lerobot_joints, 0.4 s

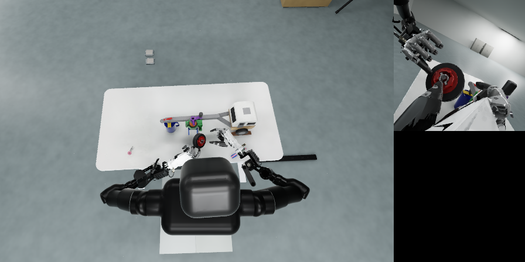R joints 17 -44 31 110 -69 -30 25, 325 -61 255, 5 100 0, 89 -5 45, 50, tips -17 111 201, -16 175 213, -29 117 165, -49 121 160, -70 124 156. L joints -8 34 -36 -109 -139 30 31, 280 13 213, 73 -62 -29, -36 -70 61, 23, tips 19 107 206, 21 162 209, 30 114 158, 51 119 153, 72 125 149. Camera 2 26 1207, 35 -1 -94, 0 -100 1
{"right_j1.pos": 16.9, "right_j2.pos": -44.1, "right_j3.pos": 31.0, "right_j4.pos": 110.0, "right_j5.pos": -68.8, "right_j6.pos": -29.8, "right_j7.pos": 25.0, "right_grip.pos": 52, "right_thumb_x.pos": -16.9, "right_thumb_y.pos": 110.8, "right_thumb_z.pos": 201.1, "right_index_x.pos": -16.3, "right_index_y.pos": 175.1, "right_index_z.pos": 213.3, "right_middle_x.pos": -28.7, "right_middle_y.pos": 117.2, "right_middle_z.pos": 164.8, "right_ring_x.pos": -49.4, "right_ring_y.pos": 121.1, "right_ring_z.pos": 159.9, "right_little_x.pos": -69.8, "right_little_y.pos": 124.1, "right_little_z.pos": 155.5, "left_j1.pos": -8.0, "left_j2.pos": 33.7, "left_j3.pos": -36.2, "left_j4.pos": -109.0, "left_j5.pos": -139.4, "left_j6.pos": 30.2, "left_j7.pos": 30.6, "left_grip.pos": 23, "left_thumb_x.pos": 19.3, "left_thumb_y.pos": 107.4, "left_thumb_z.pos": 206.1, "left_index_x.pos": 21.4, "left_index_y.pos": 162.0, "left_index_z.pos": 209.1, "left_middle_x.pos": 30.2, "left_middle_y.pos": 114.3, "left_middle_z.pos": 157.6, "left_ring_x.pos": 51.0, "left_ring_y.pos": 119.3, "left_ring_z.pos": 153.0, "left_little_x.pos": 71.7, "left_little_y.pos": 124.6, "left_little_z.pos": 148.8}

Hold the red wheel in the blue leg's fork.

{"right_j1.pos": 10.3, "right_j2.pos": -39.9, "right_j3.pos": 36.1, "right_j4.pos": 108.6, "right_j5.pos": -55.9, "right_j6.pos": -23.5, "right_j7.pos": 29.2, "right_grip.pos": 51, "right_thumb_x.pos": -17.0, "right_thumb_y.pos": 111.6, "right_thumb_z.pos": 200.9, "right_index_x.pos": -16.4, "right_index_y.pos": 174.9, "right_index_z.pos": 213.4, "right_middle_x.pos": -28.7, "right_middle_y.pos": 117.2, "right_middle_z.pos": 164.8, "right_ring_x.pos": -49.4, "right_ring_y.pos": 121.1, "right_ring_z.pos": 159.9, "right_little_x.pos": -69.8, "right_little_y.pos": 124.1, "right_little_z.pos": 155.5, "left_j1.pos": -8.0, "left_j2.pos": 33.7, "left_j3.pos": -36.2, "left_j4.pos": -109.0, "left_j5.pos": -139.4, "left_j6.pos": 30.2, "left_j7.pos": 30.6, "left_grip.pos": 0, "left_thumb_x.pos": 19.2, "left_thumb_y.pos": 107.4, "left_thumb_z.pos": 206.1, "left_index_x.pos": 21.4, "left_index_y.pos": 161.9, "left_index_z.pos": 209.1, "left_middle_x.pos": 30.1, "left_middle_y.pos": 114.3, "left_middle_z.pos": 157.4, "left_ring_x.pos": 51.0, "left_ring_y.pos": 119.3, "left_ring_z.pos": 153.0, "left_little_x.pos": 71.7, "left_little_y.pos": 124.6, "left_little_z.pos": 148.8}
